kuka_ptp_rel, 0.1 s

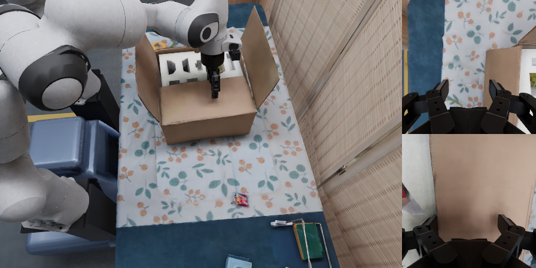R joints 31 25 6 -100 -17 114 -4, 528 70 182, 1 -28 -96, 7 -96 28, 85. L joints 30 0 -19 -120 9 129 -42, 566 384 301, 13 15 -98, 7 -99 -14, 59. Camera 440 -503 971, 4 45 -89, 100 -8 0

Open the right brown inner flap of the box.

L: GRIP(60.0)
